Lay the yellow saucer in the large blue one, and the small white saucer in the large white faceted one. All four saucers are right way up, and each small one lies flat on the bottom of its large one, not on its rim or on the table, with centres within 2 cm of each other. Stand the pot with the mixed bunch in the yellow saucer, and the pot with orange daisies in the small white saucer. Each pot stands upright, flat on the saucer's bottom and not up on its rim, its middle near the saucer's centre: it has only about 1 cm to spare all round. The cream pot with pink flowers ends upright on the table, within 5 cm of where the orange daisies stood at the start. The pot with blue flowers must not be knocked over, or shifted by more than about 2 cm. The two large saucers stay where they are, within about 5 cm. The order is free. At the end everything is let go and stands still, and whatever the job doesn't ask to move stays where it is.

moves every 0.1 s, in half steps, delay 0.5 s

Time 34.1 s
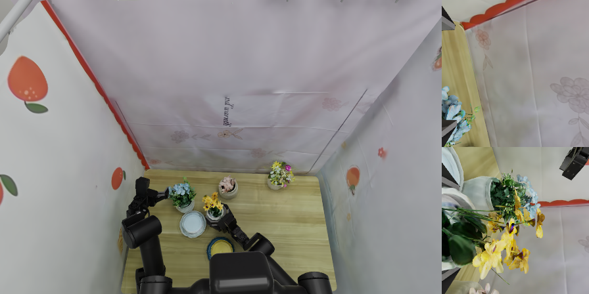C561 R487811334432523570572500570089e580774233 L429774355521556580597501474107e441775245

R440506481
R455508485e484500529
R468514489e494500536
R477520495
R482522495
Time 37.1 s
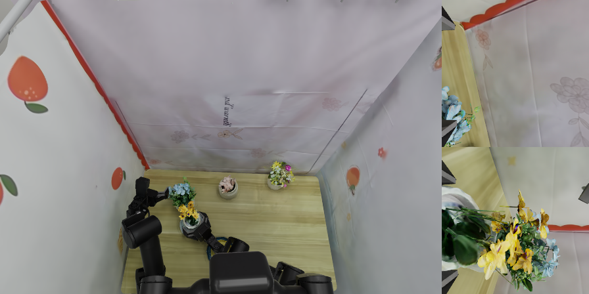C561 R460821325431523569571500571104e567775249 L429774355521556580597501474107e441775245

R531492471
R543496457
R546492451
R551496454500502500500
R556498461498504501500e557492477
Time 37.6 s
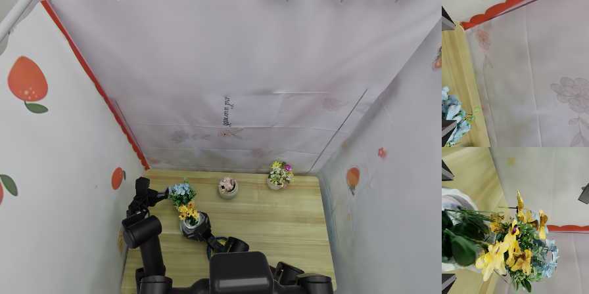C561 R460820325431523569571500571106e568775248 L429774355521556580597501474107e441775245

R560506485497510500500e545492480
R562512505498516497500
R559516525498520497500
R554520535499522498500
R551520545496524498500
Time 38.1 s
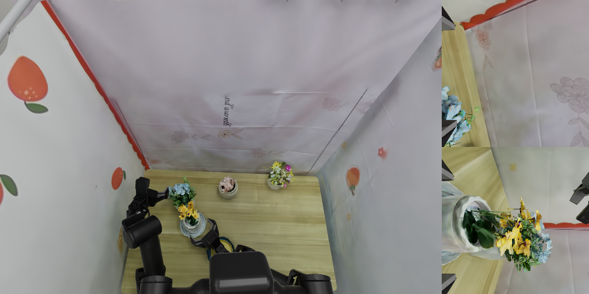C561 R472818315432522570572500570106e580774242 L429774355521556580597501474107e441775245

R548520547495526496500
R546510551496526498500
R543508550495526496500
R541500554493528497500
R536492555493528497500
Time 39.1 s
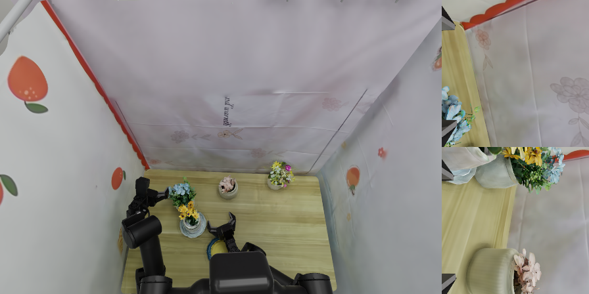C561 R498823333466530589594500535106e582774238 L429774355521556580597501474107e441775245

R521434512490530502500e488500518
R508452514494516502500
R504476519498508501500
R508490519499506498500
R505494514e508496529
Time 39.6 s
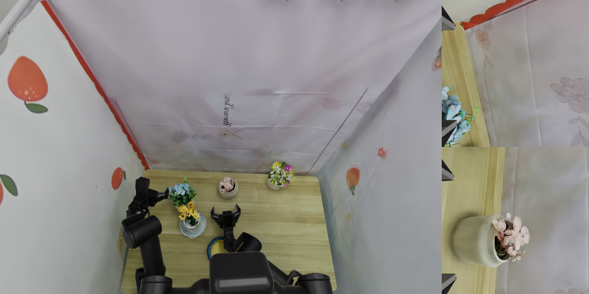C561 R507815344493539592600499508106e577775240 L429774355521556580597501474107e441775245

R505496514497504500500e513496532
R505494514
R502494510500502500500
R504496509499504498500
R504498509e507496524
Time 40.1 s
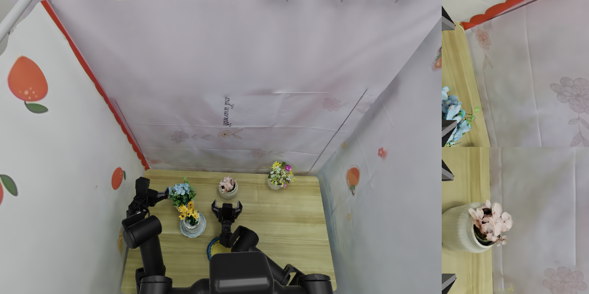C561 R509807347504543590600500495106e574775244 L429774355521556580597501474107e441775245

R502498506e511496522
hold
hold
hold
hold
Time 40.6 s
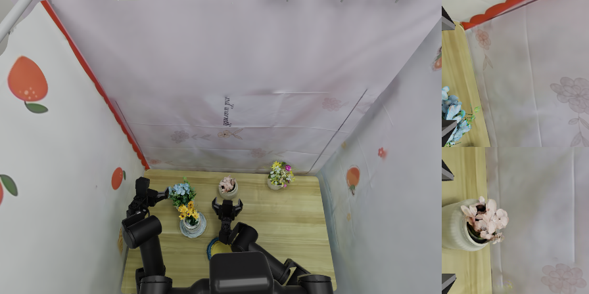C561 R510806350507544590600500492106e575774248 L429774355521556580597501474107e441775245

R502506513
R502512528
R503512542
R504512551
R505512555e493488546
R506514557e494486551
R504510551
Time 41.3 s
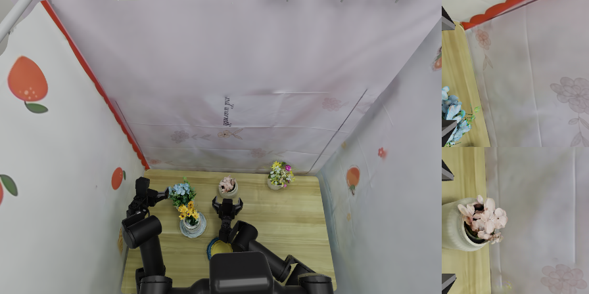C561 R511807352508544590600499492106e576774252 L429774355521556580597501474107e441775245

R502510540
R499506530
R502502523
R501500512500500503460e505492518
R501498504500500503460e509494516
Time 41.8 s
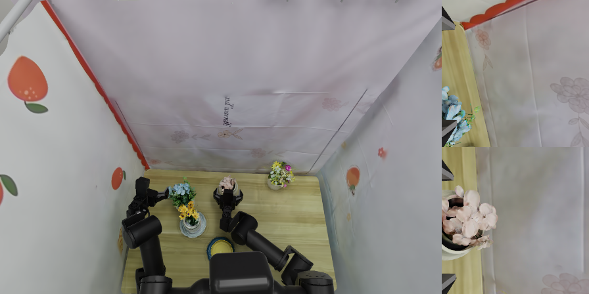C561 R512811364508544589600499492106e573772261 L429774355521556580597501474107e441775245

R501498502502500499460
R498500501502500499460
R498500501500500500460
R500500500500500500460
R499488496
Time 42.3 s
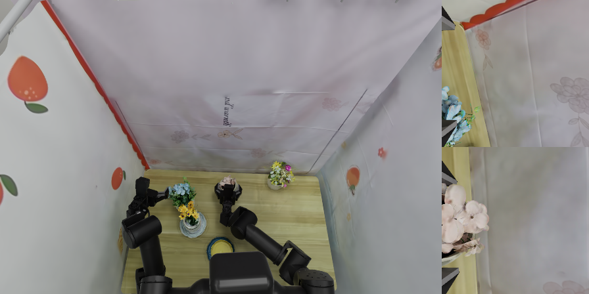C561 R512812370507544589600501492096e572770265 L429774355521556580597501474107e441775245

R498476494
R497462492
R499454491
R499468496e519494509
R500486500e512494511
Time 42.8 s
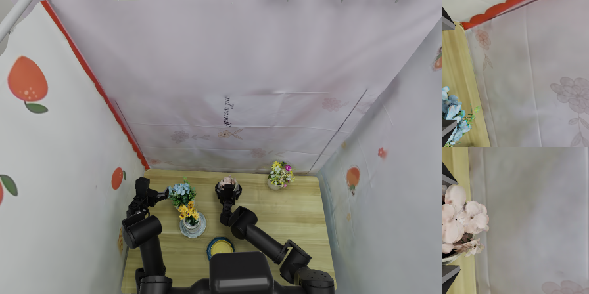C561 R512812370508544589600500492094e573770266 L429774355521556580597501474107e441775245

R500494503
R498496501
R500496500
R501496502
hold
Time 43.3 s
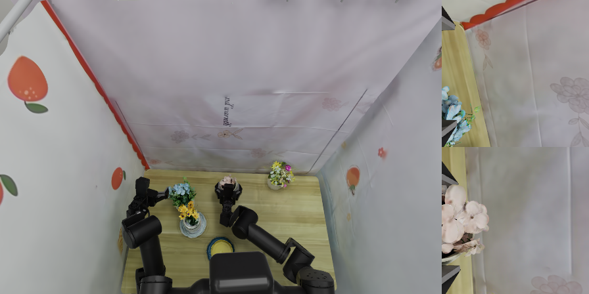C561 R512806368508544589600500491094e575769266 L429774355521556580597501474107e441775245

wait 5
R515494494500504500490
R534488489500508500490
R553494482499512498490
R564500477499516498490
R568506474498518501490
R568508474498518501490
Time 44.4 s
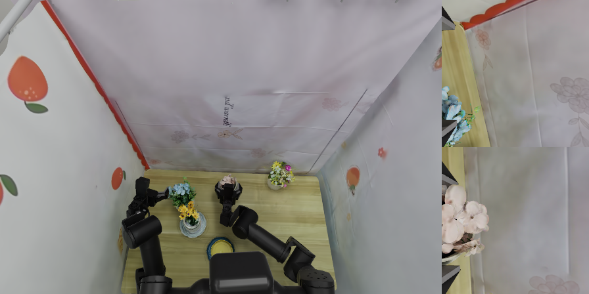C561 R512804368508544590600500491094e577769267 L429774355521556580597501474107e441775245

R570508475500518500490
R569508476500518500490
R569508473500518500490
R569506473500518500490
R569508473499520498490e508508453
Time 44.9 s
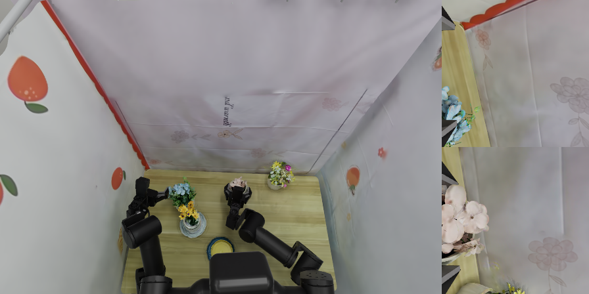C561 R527803363519544588598500478094e583770262 L429774355521556580597501474107e441775245

R568506472499520498490e500510448
R567508467498522501490
R569506469498522501490
R568504472500522500490
R568504472500522500490e487508450
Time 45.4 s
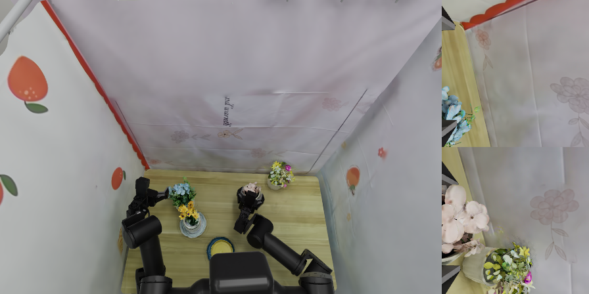C561 R544804357534543584593500463094e590770254 L429774355521556580597501474107e441775245

R570504475499522498490e482510447
R571508472497522502490
R573504478498520501490
R573504483500520500490e493502469
R574504487499518498490e487504468
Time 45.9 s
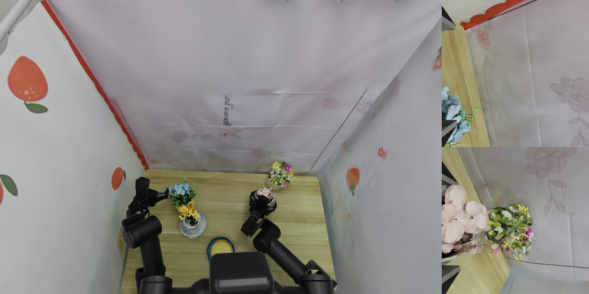C561 R561805350549543576584500446094e592771245 L429774355521556580597501474107e441775245

R573506485497518500490
R575502491500516500490
R574502494500516500490
R574506494499514498490e492502486
R564508494499512498490e487504485
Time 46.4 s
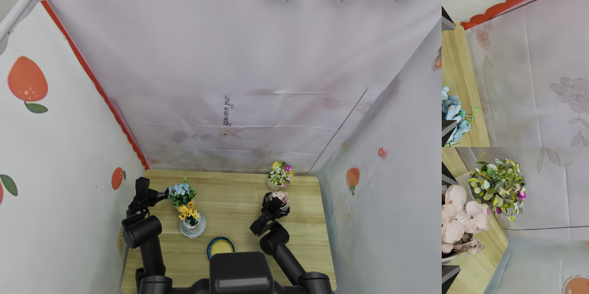C561 R579805345561544566573500432094e590772236 L429774355521556580597501474107e441775245

R547512491498512501490
R537514493499508498490
R529518496499506498490
R527518496
R522514497500504500490
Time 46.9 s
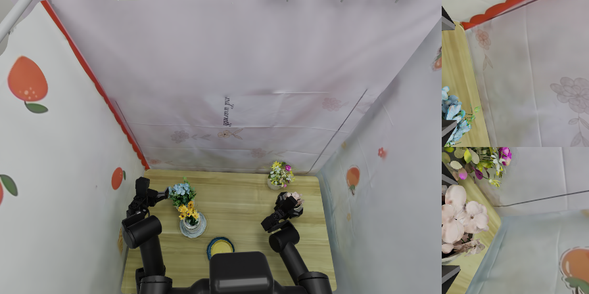C561 R597805344569544557564501423094e590772233 L429774355521556580597501474107e441775245

R518512497
R510514498
R505514497
R502514496
R500516497
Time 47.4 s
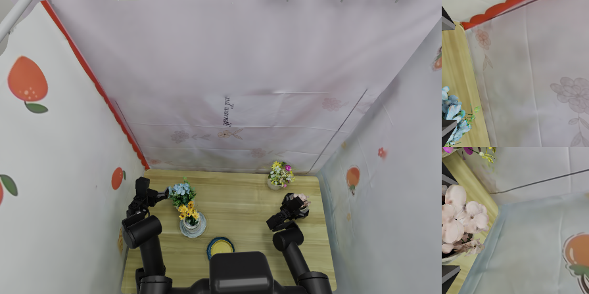C561 R605808343573543553559500419094e590772232 L429774355521556580597501474107e441775245

R500516497
R499510498
R500504500
hold
hold
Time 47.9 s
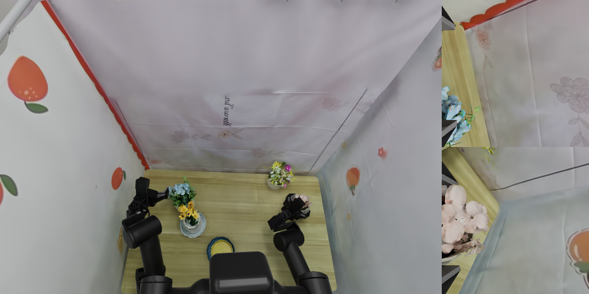C561 R607811343573544553558501419094e589772232 L429774355521556580597501474107e441775245

hold
hold
R500502500498502501514
R500502500500502500513
R500500500500500500511
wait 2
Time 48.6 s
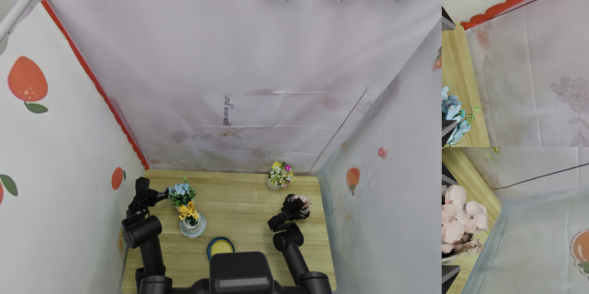C561 R607812343573544552558500419094e589772232 L429774355521556580597501474107e441775245

hold
hold
R484494487
R468488476
R454486469
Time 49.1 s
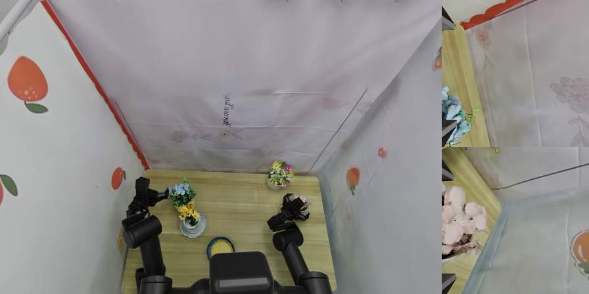C561 R606812343573544552558500418106e588772232 L429774355521556580597501474107e441775245

R449484465
R441486468500496500500
R440488474502494499500
R441500500502486496500
R445510522505478494500e486504500
R452518539507474493500e494504512
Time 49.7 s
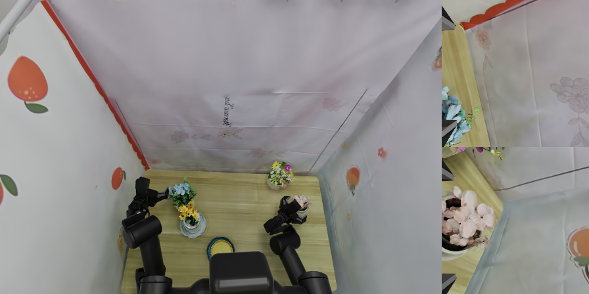C561 R600809338574544552558500418106e587772229 L429774355521556580597501474107e441775245

R458524544507474493500
R459518546509474491500
R456514546509474491500
R456516546509474491500
R460518548510474493500e512500541
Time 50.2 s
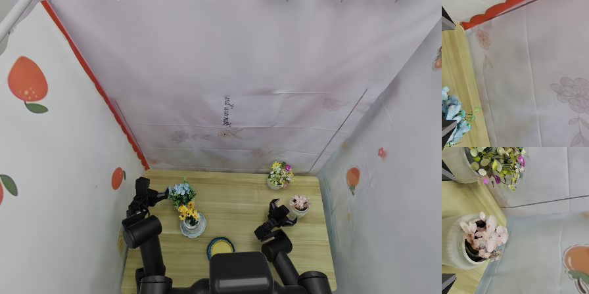C561 R586809338568539562567500426106e585773227 L429774355521556580597501474107e441775245

R478512528507484495500e515498531
R486512529504488495500
R484516536505486497500
R488514535505486497500
R492508520503492498500
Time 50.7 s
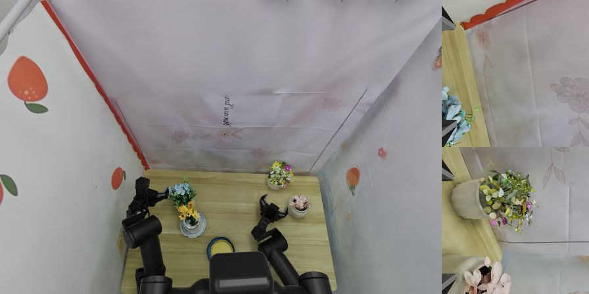C561 R575813349553529580583501444106e585773233 L429774355521556580597501474107e441775245

R497504517
R499504520502496499500e507498524
R502504520e510496525
R504502517
R500502514
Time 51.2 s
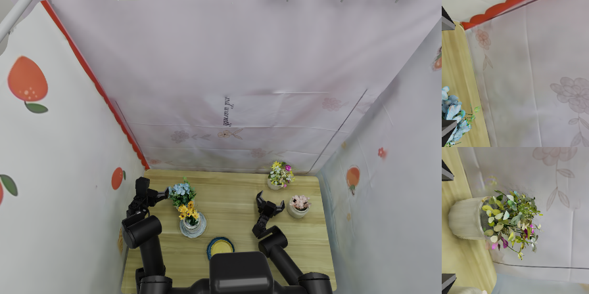C561 R572817357543524587589500455106e586773240 L429774355521556580597501474107e441775245

R500502514
R499502513501498502500
R501502512
R502502510
R500500507e506496513
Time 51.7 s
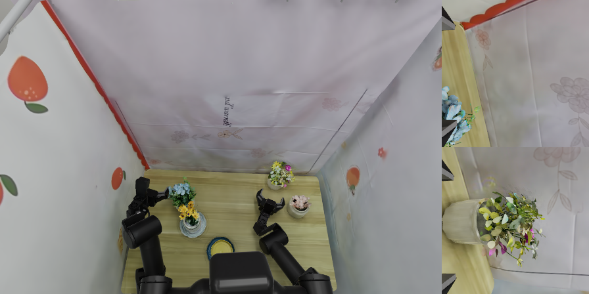C561 R572818361542523588590500457106e587773244 L429774355521556580597501474107e441775245

R500500503e507496510
hold
hold
hold
hold
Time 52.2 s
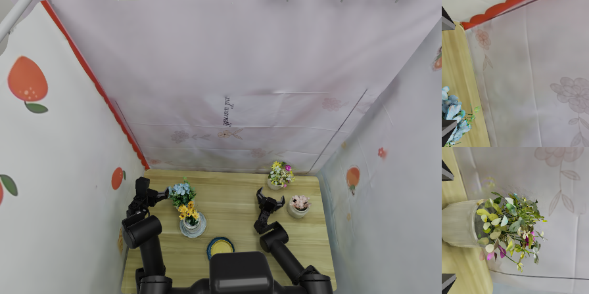C561 R573819363541523588591501458106e586773246 L429774355521556580597501474107e441775245

R506502515
R512504531
R517506545
R522506553
R525506556
R528506556
R523506550
